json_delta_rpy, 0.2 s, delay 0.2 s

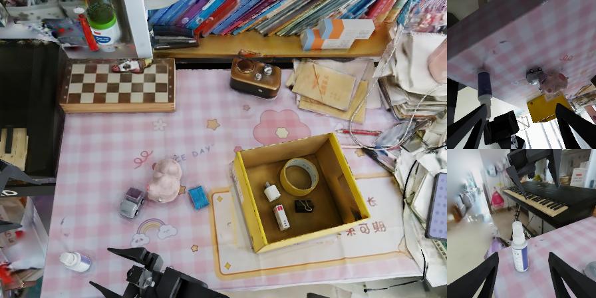R 395 169 109, 41 91 -8, 91 -42 -7, 59. L 512 310 152, 4 -53 -84, 89 -37 28, 78. Camera 319 10 772, 42 -10 -90, -7 -99 8

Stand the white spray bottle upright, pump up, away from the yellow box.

{"right": {"position": {"x": -2.0, "y": -0.3, "z": -3.9}, "rotation": {"roll": 0.8, "pitch": -1.4, "yaw": 0.7}, "grip": 0.60}, "left": {"grip": 0.80}}
